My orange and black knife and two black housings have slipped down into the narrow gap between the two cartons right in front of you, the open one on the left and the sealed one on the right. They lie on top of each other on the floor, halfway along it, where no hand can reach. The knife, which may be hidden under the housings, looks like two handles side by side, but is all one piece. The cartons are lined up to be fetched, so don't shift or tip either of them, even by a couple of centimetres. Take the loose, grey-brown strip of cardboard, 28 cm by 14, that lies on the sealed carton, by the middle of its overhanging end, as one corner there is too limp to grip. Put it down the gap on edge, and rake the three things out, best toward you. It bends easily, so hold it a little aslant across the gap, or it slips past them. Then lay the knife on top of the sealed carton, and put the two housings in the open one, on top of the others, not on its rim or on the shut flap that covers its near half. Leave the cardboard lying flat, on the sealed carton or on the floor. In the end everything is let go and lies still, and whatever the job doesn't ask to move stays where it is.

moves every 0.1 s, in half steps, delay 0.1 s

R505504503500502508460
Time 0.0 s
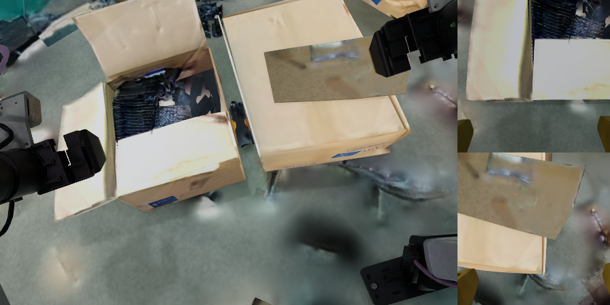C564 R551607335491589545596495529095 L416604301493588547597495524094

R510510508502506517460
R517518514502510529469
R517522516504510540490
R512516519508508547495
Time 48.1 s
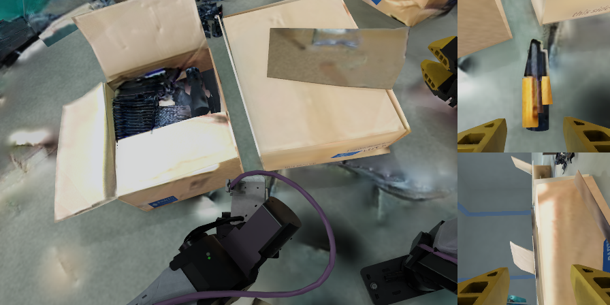C564 R570642359437507577512599501046 L482658290507586551599497490042

hold
hold
hold
hold
hold
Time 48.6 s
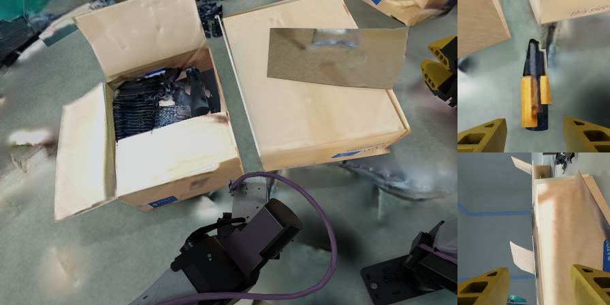C564 R570642359437507577512599501046 L483658289507586551599498490042

hold
L501522513492500500515
L504544528483500502515
L507562532477500501509
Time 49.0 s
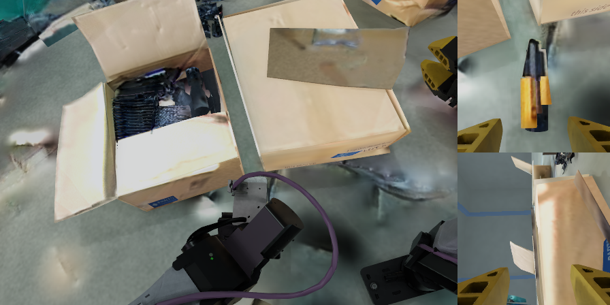C564 R570642359437507577512599501046 L483660290506586550600499490053

L512558531480504498500
L521542527486506491500
L522530523490508490500
L518526518494506490500
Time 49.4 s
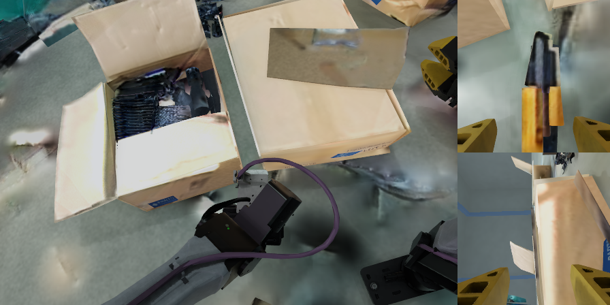C564 R570642359437507577512599501046 L482670294502591541600501493058

L515524514495506493500
L512522509497506493500
L509520506497504495500
L505518505497504495500
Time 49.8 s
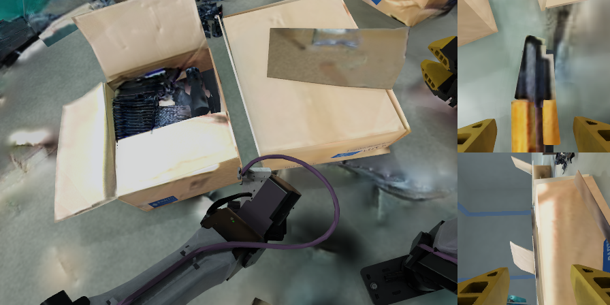C564 R570642359437507577512599501046 L483674296504592540600499491058

L507518508
L505520507
L505516505
L503510503
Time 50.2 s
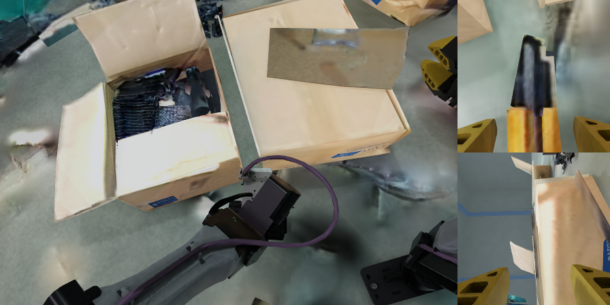C564 R570642359437507577512599501046 L484677297504592540600499491058

L504504501
L504504501
L502504498
L502504498
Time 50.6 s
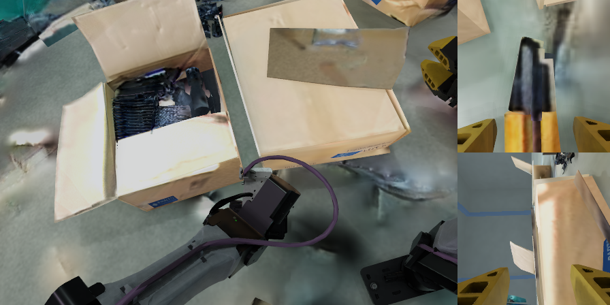C564 R570642359437507577512599501046 L484677298505591540600498491058

L500504498
hold
hold
hold
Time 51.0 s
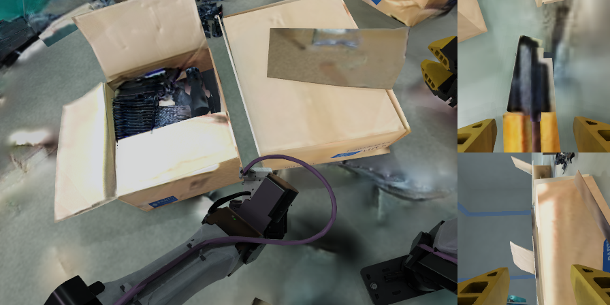C564 R570642359437507577512599501046 L484678298507592539599497490058

hold
hold
L500500500502500500460
L500500500502500500460
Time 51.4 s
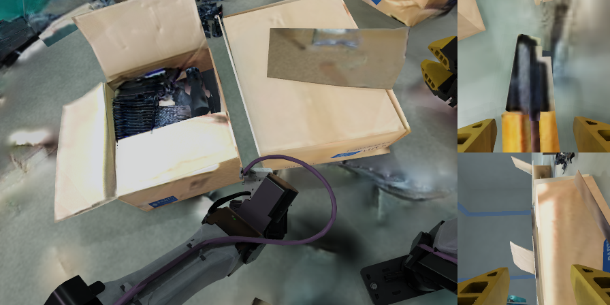C564 R570642359437507577512599501046 L484678297507592538599497489049

L500498500502500500460
L500498500502500500461
L500498500502500500461
L500498500500500500461
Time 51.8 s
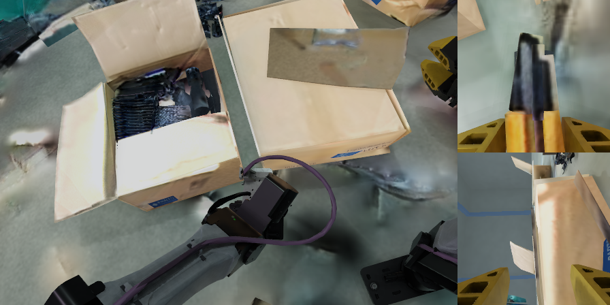C564 R570642359437507577512599501046 L484678297507592538599497489039

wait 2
L500472498
L499444494
L500402492
L505366495
L503348495
L495348487
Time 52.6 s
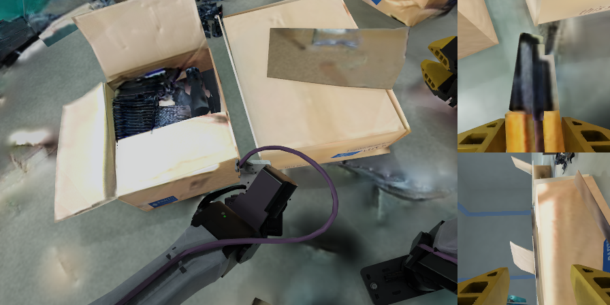C564 R570642359437507577512599501046 L486661298510591541599495489039

L488364489494496507490
L487374493492496508490
L494406517492494508490
L502436539492492508490
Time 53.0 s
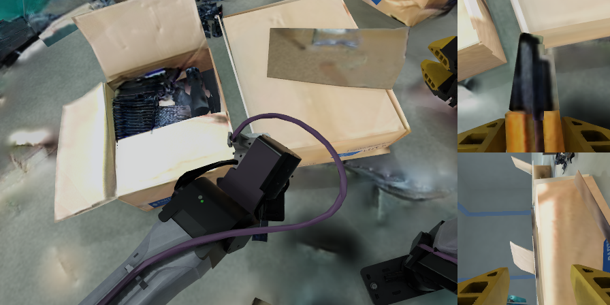C564 R570642359437507577512599501046 L487641300511590542599494489039

L502470537492494510490
L506488548492494508490
L511490560497494505490
L521490580500492502490
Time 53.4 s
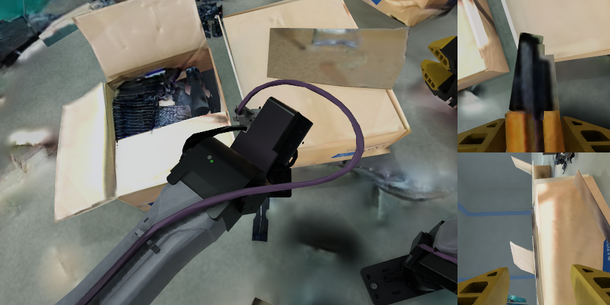C564 R570642359437507577512599501046 L490636308505592539600497493039

L517490563
L520490566
L523488571502496498490
L530488587503494497490
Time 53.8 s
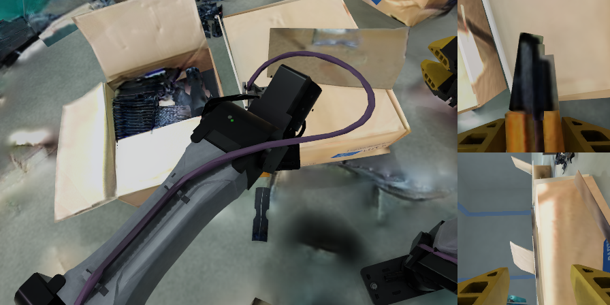C564 R570642359437507577512599501046 L493637317503592538600498495039

L520494566
L515504554
L512508548500496498490
L517508553
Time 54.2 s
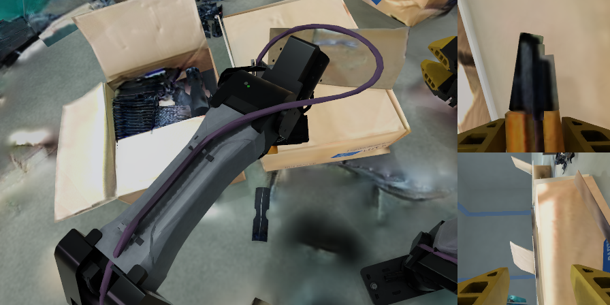C564 R570642359437507577512599501046 L496639327502592538600498498039

L516510549
L512502538
L508500530
L508500526505498495490
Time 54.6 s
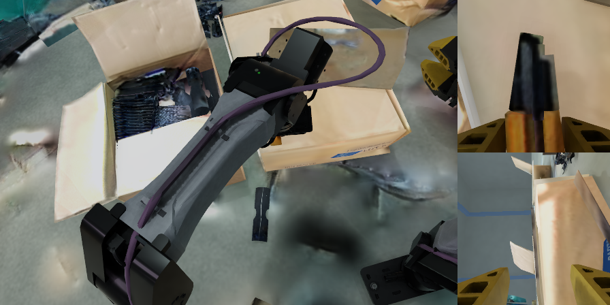C564 R570642359437507577512599501046 L497642332501593537600499499039

L507504526
L507508524
L505512524
L503516521
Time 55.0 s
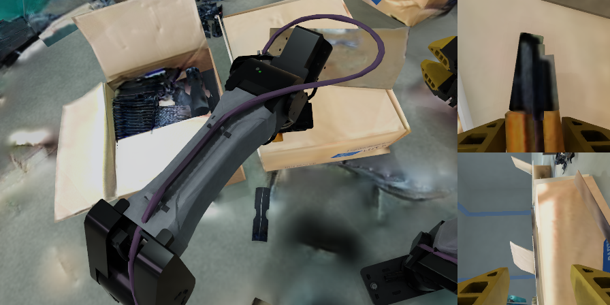C564 R570642359437507577512599501046 L498643334502592539600498500039

L502518519
L501514515
L500512510
L500508508
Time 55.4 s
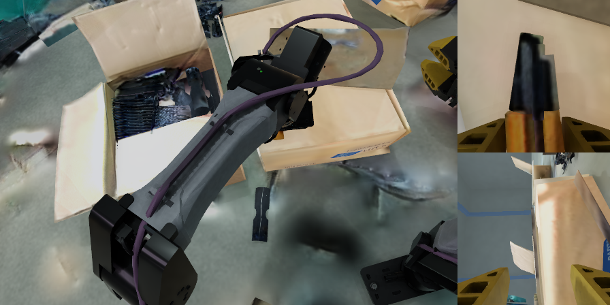C564 R570642359437507577512599501046 L499644336502592540600497500039

L500508508
L499508506
L499508506
L501506506
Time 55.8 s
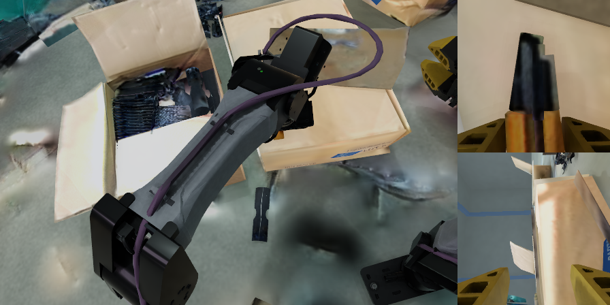C564 R570642359437507577512599501046 L498645336502592540600498500039

L501502504
hold
L503496503
L503494503
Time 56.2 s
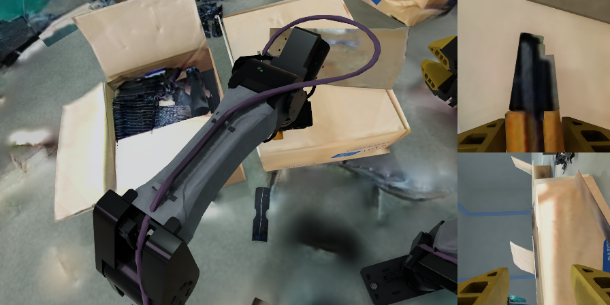C564 R570642359437507577512599501046 L498646337502592539600497500039

L502494502
L502494502
L502494502
L502494502
L502496502
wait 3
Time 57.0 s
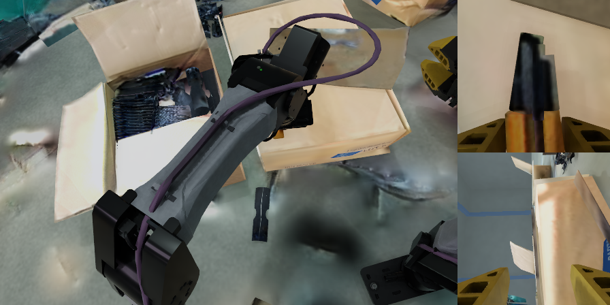C564 R570642359437507577512599501046 L499645337503592539600497500039

L500500500500500502515
L500500500500500502515
L498500498500500502514
L497504495
L497504495
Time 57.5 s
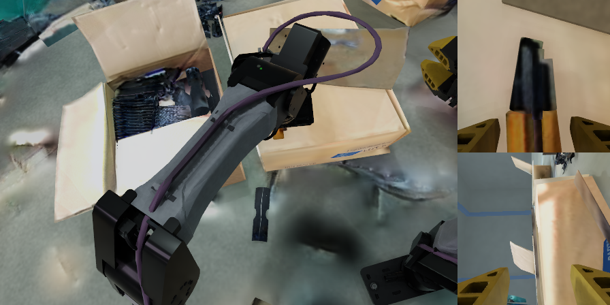C564 R570642359437507577512599501046 L499645338503592540600497500053

L497506495
L497506495
L497506495
L498486479
L501466466
L495452441498502502500
L492438425
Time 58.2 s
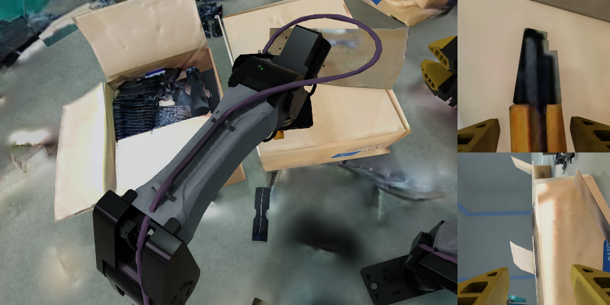C564 R570642359437507577512599501046 L498645335501593537600499500053

L487434428505502495500
L476450421505500495500
L469476417503502497500
L465492408
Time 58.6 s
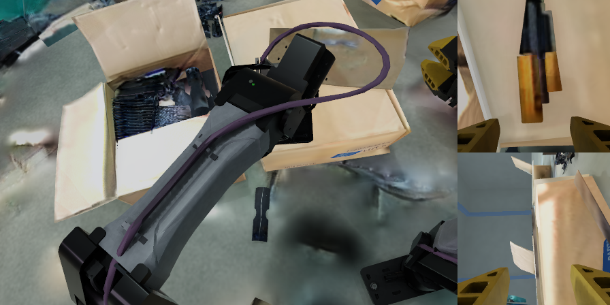C564 R570642359437507577512599501046 L497638325503592538600498497053

L477490436
L480484440505502495500
L477488438505502495500
L469498419503504497500
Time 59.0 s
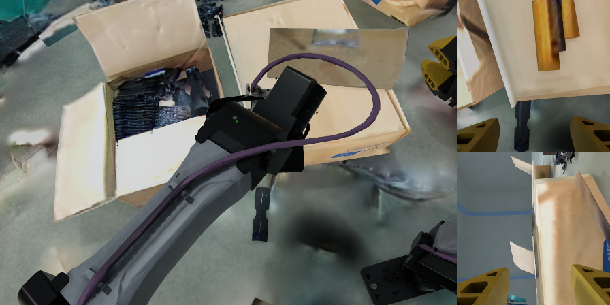C564 R570642359437507577512599501046 L492638313503593536600499494053

L477490438505502495500
L477492438505502495500
L474500433503502497500
L469508419503504497500
